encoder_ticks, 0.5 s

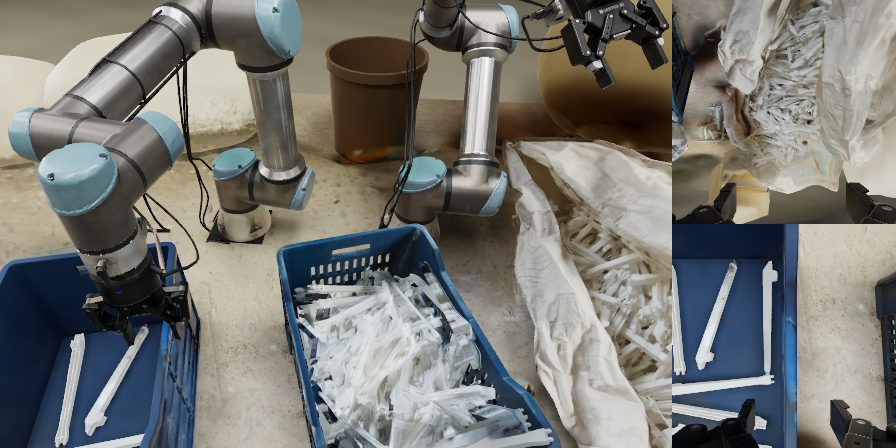R joints 80 -83 91 -98 -90 -26, 554 -206 269, 0 0 -100, -26 96 0, 64. L joints 87 -134 100 -99 -63 -14, 274 482 589, 63 43 -64, -45 88 15, 88. Camera 923 112 850, -74 -7 -66, -9 100 0
2953,1103,3081,938,1024,1757,64,3042,519,3186,919,1335,1883,88

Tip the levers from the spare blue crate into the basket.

2953,1141,3207,775,1024,1752,45,3042,519,3186,919,1335,1883,88
